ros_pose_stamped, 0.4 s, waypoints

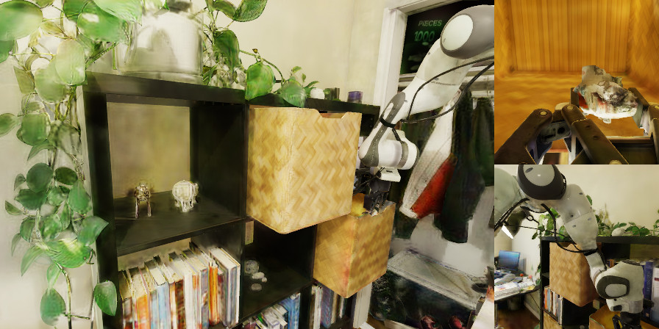R 505 -289 281, 10 1 -99, -3 -100 -1, 51. Camera 78 695 646, 77 -61 -18, -61 -79 3
pose: {position: {x: 0.5048, y: -0.2894, z: 0.2805}, orientation: {x: -0.998, y: 0.017, z: -0.052, w: 0.004}}
gripper: {position: 0.0512}

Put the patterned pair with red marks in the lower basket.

pose: {position: {x: 0.5202, y: -0.2914, z: 0.1426}, orientation: {x: -1.000, y: 0.018, z: -0.003, w: 0.002}}
gripper: {position: 0.0109}
